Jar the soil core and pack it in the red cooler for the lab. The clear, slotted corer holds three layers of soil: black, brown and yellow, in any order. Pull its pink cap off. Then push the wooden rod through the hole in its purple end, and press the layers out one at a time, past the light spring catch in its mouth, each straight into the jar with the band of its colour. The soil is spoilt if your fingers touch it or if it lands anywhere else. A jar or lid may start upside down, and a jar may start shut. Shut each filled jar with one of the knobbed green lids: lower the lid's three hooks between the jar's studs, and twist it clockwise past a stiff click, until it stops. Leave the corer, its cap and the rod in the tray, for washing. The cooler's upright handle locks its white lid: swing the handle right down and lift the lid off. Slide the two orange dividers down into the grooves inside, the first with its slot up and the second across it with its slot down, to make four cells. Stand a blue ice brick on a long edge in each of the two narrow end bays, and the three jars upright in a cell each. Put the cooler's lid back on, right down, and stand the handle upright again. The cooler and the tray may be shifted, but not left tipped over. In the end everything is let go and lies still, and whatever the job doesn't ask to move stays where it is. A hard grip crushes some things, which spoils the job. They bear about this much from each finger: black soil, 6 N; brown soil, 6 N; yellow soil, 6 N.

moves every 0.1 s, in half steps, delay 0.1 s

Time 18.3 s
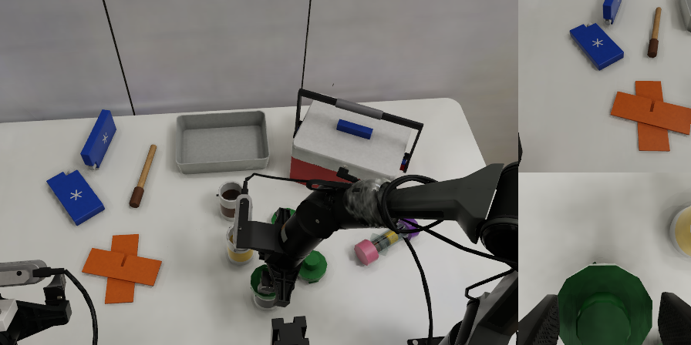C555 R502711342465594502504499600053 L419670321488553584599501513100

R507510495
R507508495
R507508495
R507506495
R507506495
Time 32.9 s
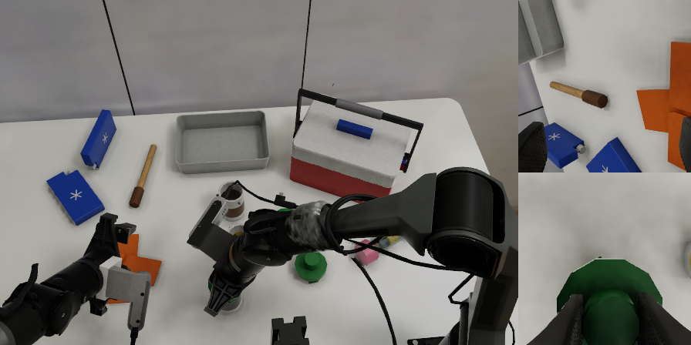C555 R485712340469594517546499589027 L444703351522566572484575437072

R502504500
R502504500
R502504500
R502504500
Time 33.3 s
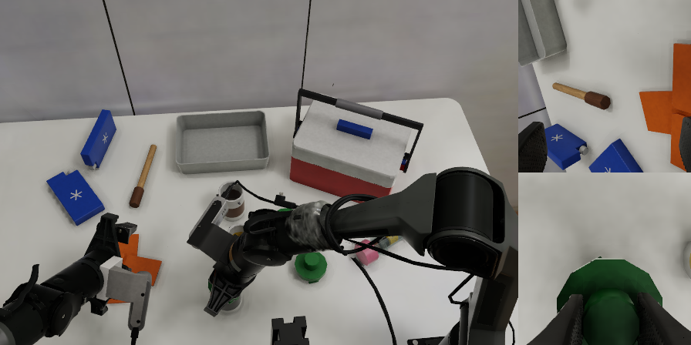C555 R485712340469594517546499589027 L445703351523565573483576438072

R502504500
R502504500
R502504500 L519514494504512504500
R502504500 L535530489509524509500
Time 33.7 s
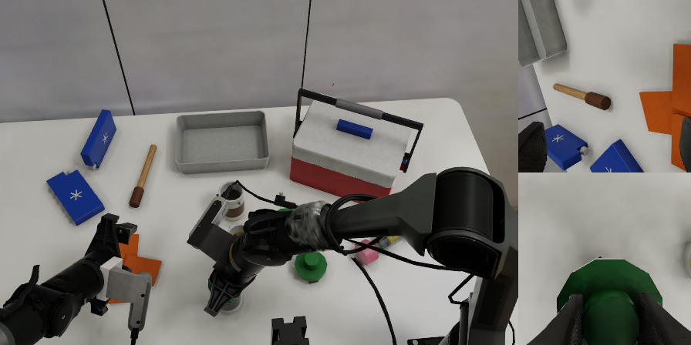C555 R485712340469594517546499589028 L446703351524564573481577438072

R502504500 L548538484508530505500
R502504500 L550538485504528496500
R502504500 L553534487494520481500
R502504500 L556534485485518472500
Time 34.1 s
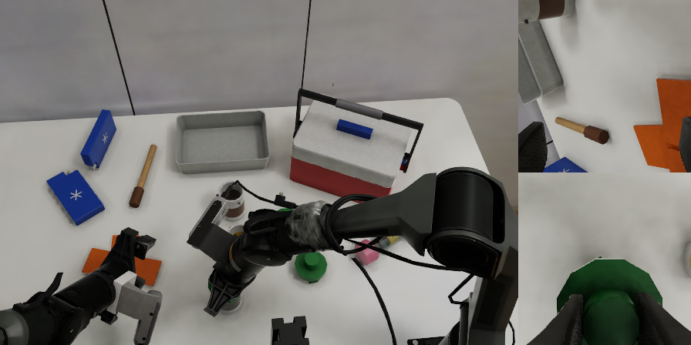C555 R485712340469594517546499589028 L452710348533564569472577443072

R502504500 L550530485477510466500
R502504500 L544528484473506463500
R502504500 L535524487471502463500
R502504500 L531520489469498465500
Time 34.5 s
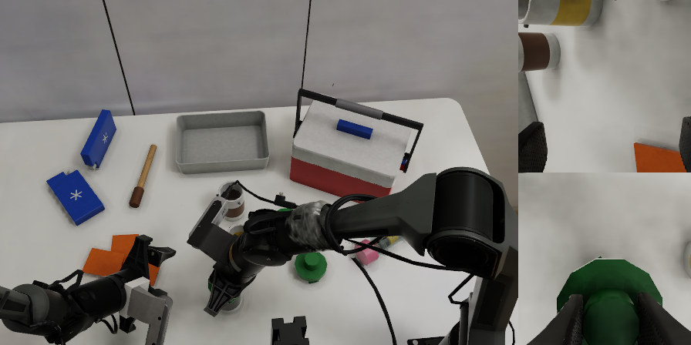C555 R485712340469594517546499589028 L461716345550566556483571432072

R502504500 L529516493467498467500
R502504500 L526512498467498467500
R502504500 L524510500467498467500
R502504500 L524510498469498469500
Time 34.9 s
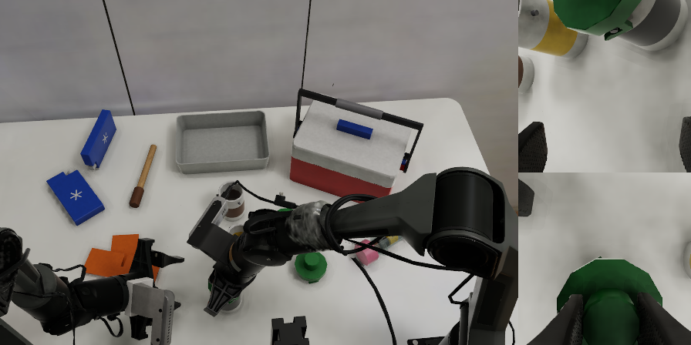C555 R485712340469594517546499589028 L466720343562565543496558419072

R502504500 L522510498467500469500
R502504500 L518510500467500471500
R502504500 L518508500467502471500
R502504500 L518508498467502471500
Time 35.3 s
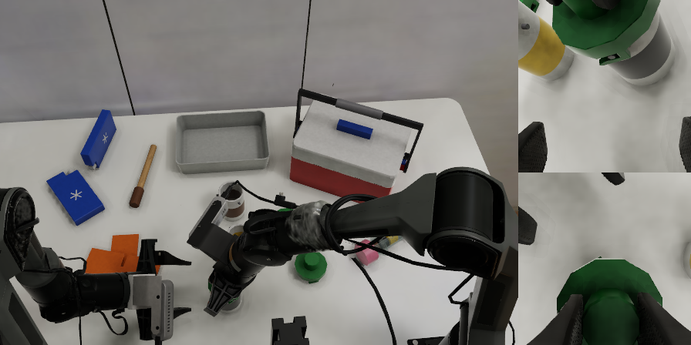C555 R484712340469594517546499589028 L469722341573561530504540408072

R502504500 L518508498465504471500
R502504500 L516508498464506473500
R502504500 L514508499468508475500
R502504500 L514508497470510477500
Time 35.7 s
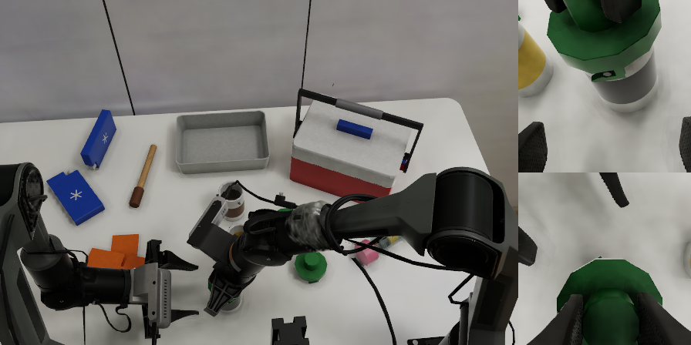C555 R484712340469594517546499589028 L472724340582555518507522403072

R502504500 L510504499478508482500
R502504500 L510504499480512482500
R502504500 L510506501480514482500
R502504500 L508506499481514484500
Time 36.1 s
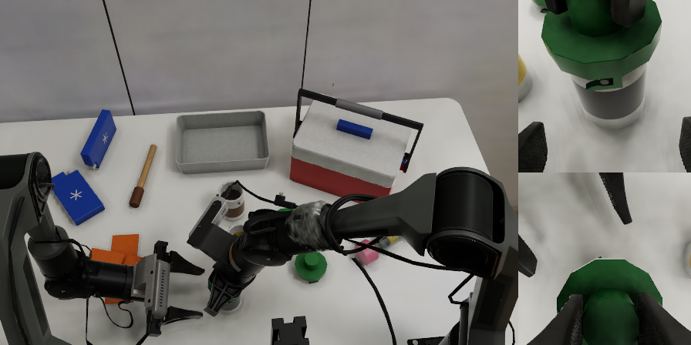C555 R484712340469594517546499589028 L475725339589546503501505400072

R502504500 L504502502489508489500
R502504500 L500500502494502495500
R502504500 L498498504
R502504500 L497500506
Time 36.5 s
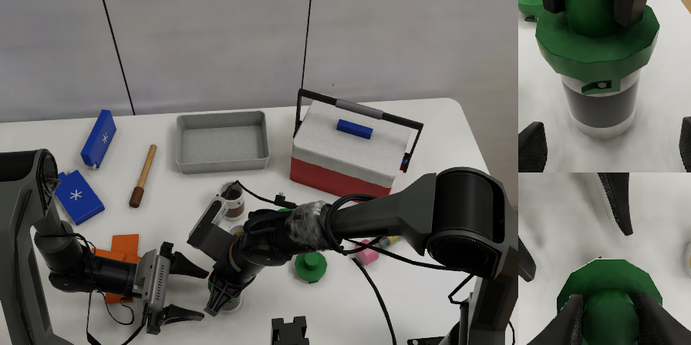C555 R484712340469594517546499589028 L476726339591542497497499400072

R502504500 L497500508
R502504500 L497500508
R502504500 L497500506
R502504500
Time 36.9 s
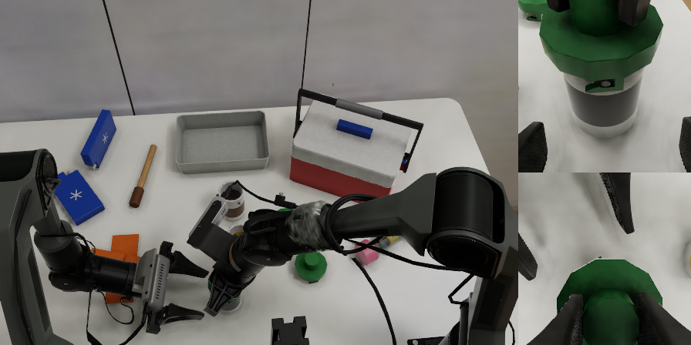C555 R484712340469594517546499589028 L476726339591542498498499400072

R502504500
R502504500
R502504500
R502504500 L520508502
R502504500 L536514503502500498500
R502504500 L544518506
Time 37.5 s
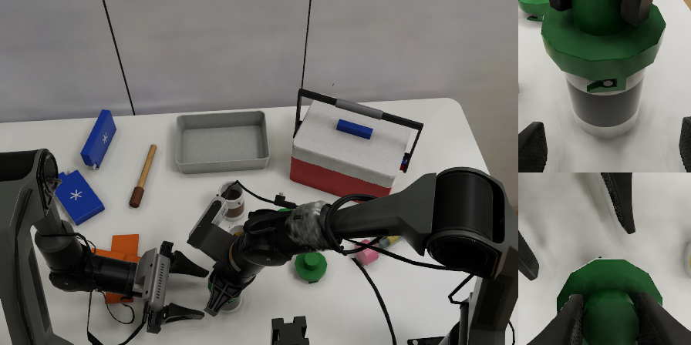C555 R484712340469594517546499589028 L477726339591542497497499400072

R502504500 L535514507
R502504500 L529512507
R502504500 L526510506
R502504500 L524510504
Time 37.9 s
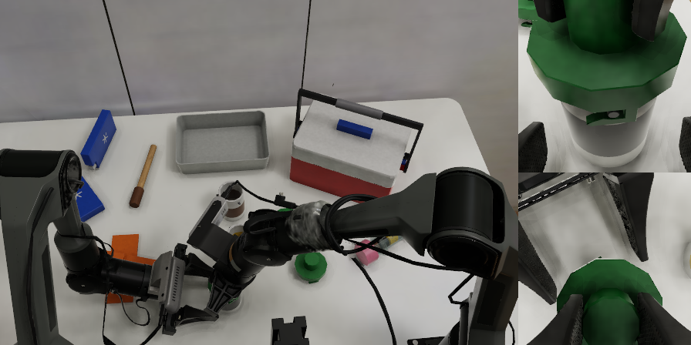C555 R484712340469594517546499589028 L483729340591541497497499400072

R502504500 L520510504
R502504500 L518508504
R502504500 L518508504
R502504500 L520508504
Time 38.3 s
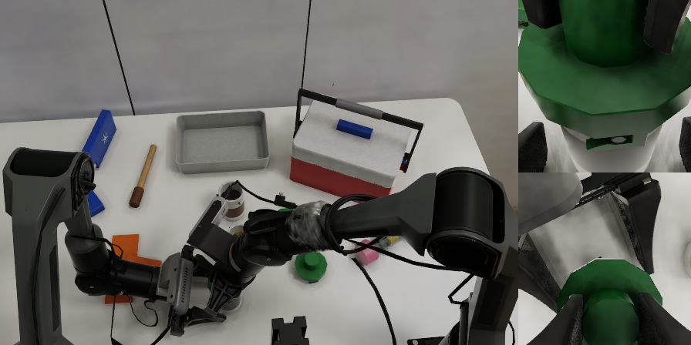C555 R484712340469594517546499589028 L486730340591541498498499400072

R502504500 L516506503
R502504500 L510504503
R502504500 L504502502
R502504500
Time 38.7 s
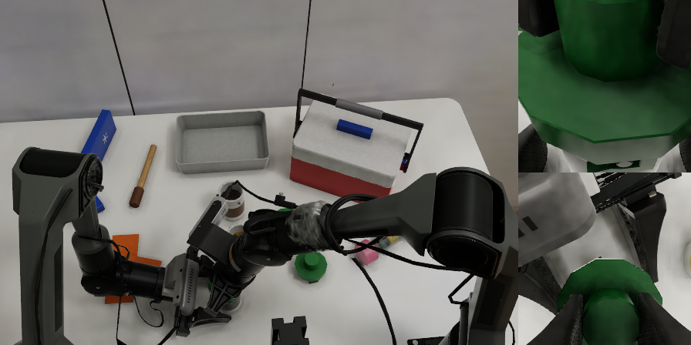C555 R484712340469594517546499589028 L487731340591541498498499400072

R502504500
R502504500
R502504500
R502504500
R502504500
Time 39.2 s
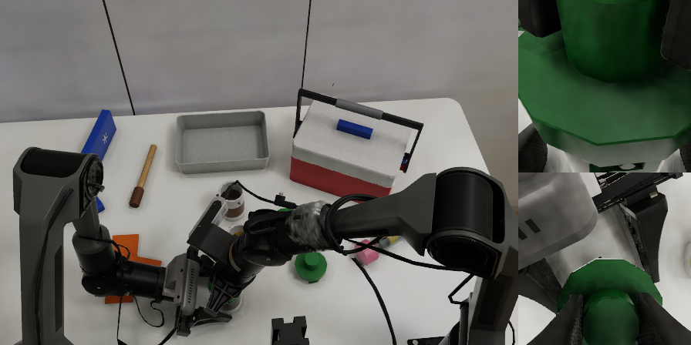C555 R484712340469594517546499589028 L487731340591541498498500400072

R502504500
R502504500 L500500500500500500460
R502504500 L500500500500500500460
R502504500 L500500500500500500460
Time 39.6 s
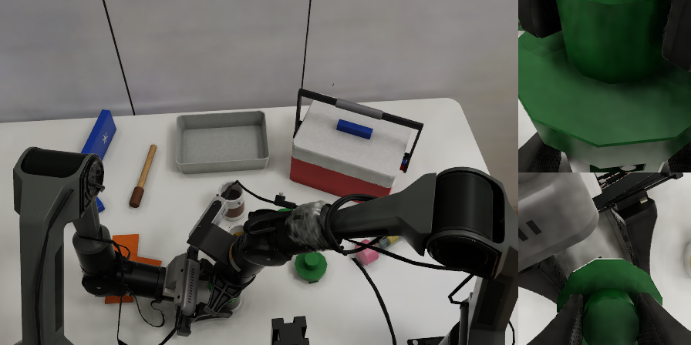C555 R484712340469594517546499589028 L488731340591541498498500400053

R502504500 L500500500500500500460
R502504500 L500500500500500500460
R502504500 L500500500500500500460
R502502500500484498490
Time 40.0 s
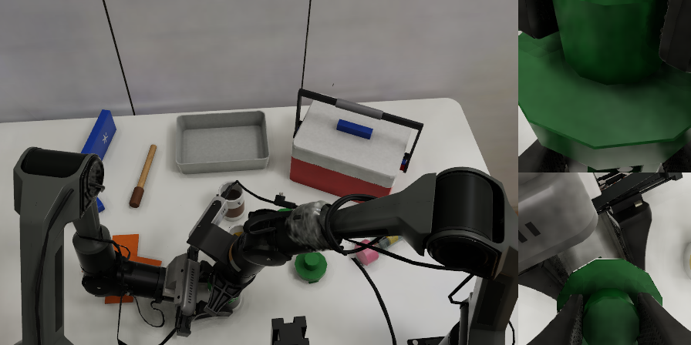C555 R484712340469594517546499589028 L488731340591541498498500400050

R500502498500468498490
R498502496500454498490
R498502496502448498490
R499502494502446498490
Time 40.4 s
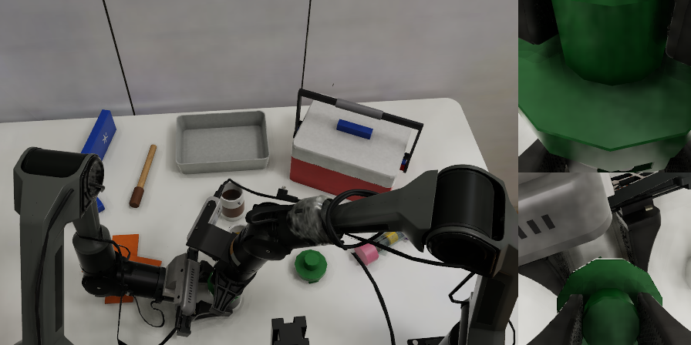C555 R484712340467594510528500596028 L488731340591541498498499400050

R501502494502446498490
R501502494500446500490
R501502494500446500490
R501502494500446498490
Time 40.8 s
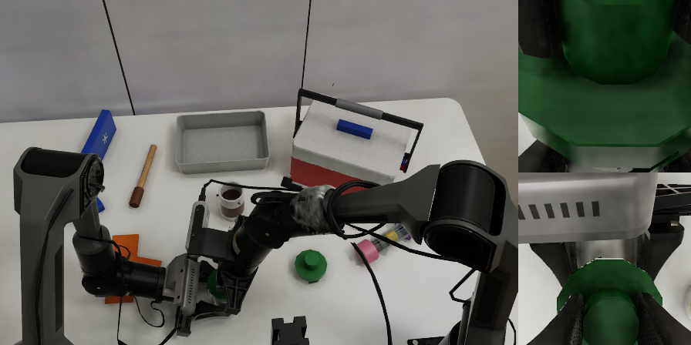C555 R484712340465594501500499600028 L488731340591541498498500400050

R501502494500448498490
R501502494500448498490
R501502494500448500490
R501488494500462500490
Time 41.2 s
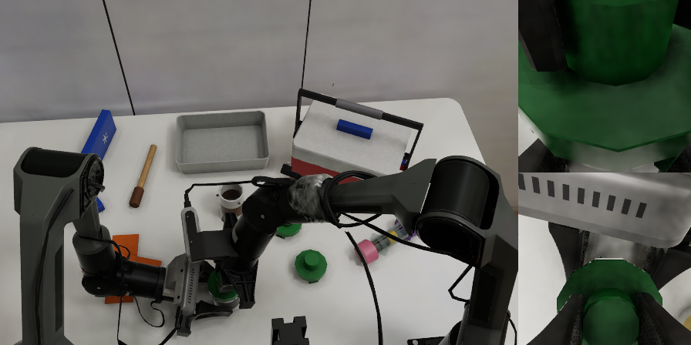C555 R484712340467594491473499596028 L488731340591541498498500400050

R501478494500478500490
R500478496500490500490
R500470496
R500464496
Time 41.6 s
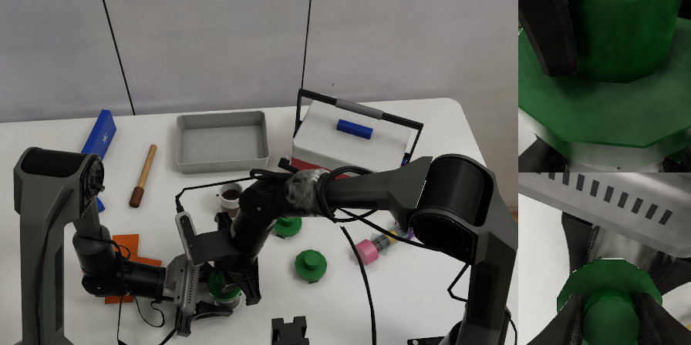C555 R484712340469594489465500594028 L488731340591541498498500400050

R500462496
R502460498
R502456498
R502454498
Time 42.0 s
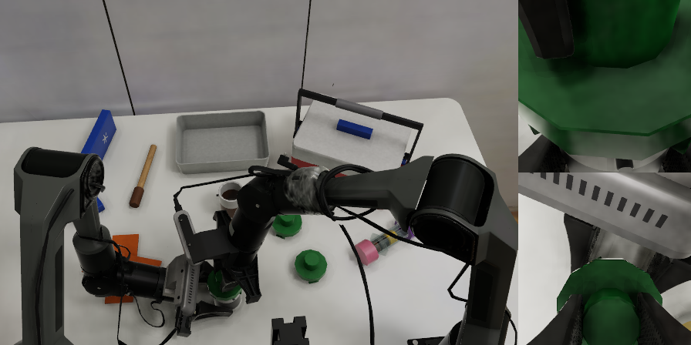C555 R484710340469594488464500593028 L488731340591541498498500400050

R500454498
R500460498
R500466496
R502470496
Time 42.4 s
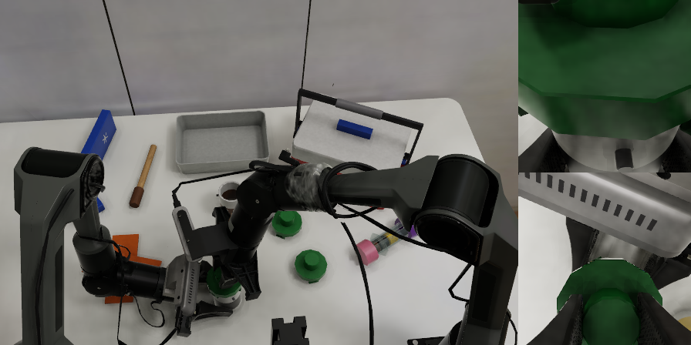C555 R484708340469594488464500593028 L488731340591541498498500400050

R502472496
R502472498
R502472498
R500478498
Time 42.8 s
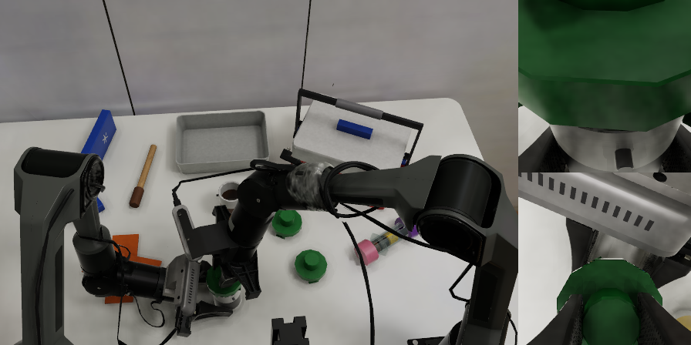C555 R484707340469594488464499593028 L488731340591541498498500400050

R500486498
R500494498
hold
hold
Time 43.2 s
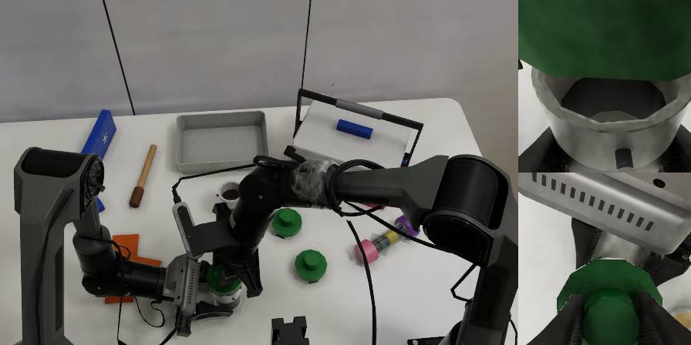C555 R484704339468594488463499593028 L488731340591541498498500400050

hold
L500500500500498500523
L500500500500498500523
L500500500500500500518
hold
